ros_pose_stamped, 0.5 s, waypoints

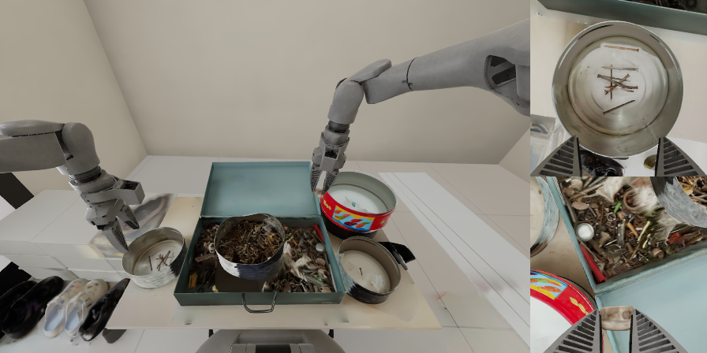R 584 -175 220, 4 5 -100, 35 94 6, 29. L 419 445 162, 0 0 -100, -99 -17 0, 77. Base. Camera 45 24 682, 80 0 -60, 0 -100 0
right_pose: {position: {x: 0.5839, y: -0.1749, z: 0.2196}, orientation: {x: 0.176, y: 0.984, z: 0.027, w: 0.018}}
right_gripper: {position: 0.0290}
left_pose: {position: {x: 0.4187, y: 0.4451, z: 0.1615}, orientation: {x: 0.764, y: -0.645, z: -0.002, w: 0.001}}
left_gripper: {position: 0.0775}
base: {forward: 0.0000, left: 0.0000, turn_left: 0.000}

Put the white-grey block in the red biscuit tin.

right_pose: {position: {x: 0.6069, y: -0.3147, z: 0.2211}, orientation: {x: 0.322, y: 0.945, z: 0.031, w: 0.036}}
right_gripper: {position: 0.0235}
left_pose: {position: {x: 0.4187, y: 0.4451, z: 0.1616}, orientation: {x: 0.764, y: -0.645, z: -0.002, w: 0.001}}
left_gripper: {position: 0.0778}
base: {forward: 0.0000, left: -0.0001, turn_left: -0.005}
